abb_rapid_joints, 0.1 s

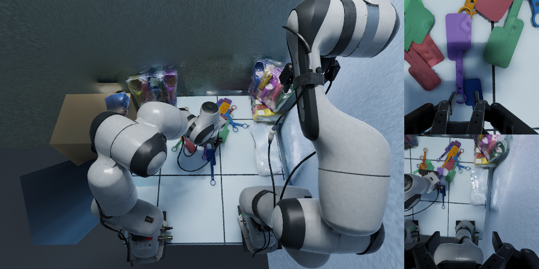R joints -5 -36 -4 -99 -2 63 -9, 271 -321 614, 0 0 -100, 0 -100 0, 90. L joints -23 11 -17 -140 5 148 -37, 359 -55 63, -3 1 -100, -12 -99 -1, 36. Camera -171 4 1183, 48 -2 -88, -7 -100 -1
T_ROB_R: MoveAbsJ [-5.0,-35.6,-4.0,-99.2,-2.3,62.8,-9.3], vmax, fine, tool0;
T_ROB_R: g_MoveTo 89.6;
T_ROB_L: MoveAbsJ [-23.3,10.7,-17.4,-140.4,4.6,148.4,-37.4], vmax, fine, tool0;
T_ROB_L: g_MoveTo 35.9;

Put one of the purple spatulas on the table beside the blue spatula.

T_ROB_L: MoveAbsJ [-22.0,8.0,-16.9,-142.5,4.6,149.4,-35.2], vmax, fine, tool0;
T_ROB_L: g_MoveTo 36.0;
